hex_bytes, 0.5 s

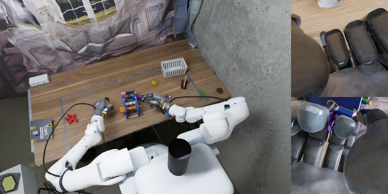R -21 1105 709, -98 16 -12, 2 -53 -85, 0, tips -40 -162 224, -40 -167 224, -8 -128 156, 13 -124 144, 20 -139 139. L -251 1165 707, 30 89 35, -59 -12 80, 39, tips -56 148 226, -54 194 226, -16 144 139, 0 148 130, 17 150 127. Camera 1238, 0 83 55, 100 0 0

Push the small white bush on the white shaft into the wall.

800800800800800800FFF8008008008008008008008008008008008008008008008C184884A7C57857B0901800800800800800800800800800800800800800800800
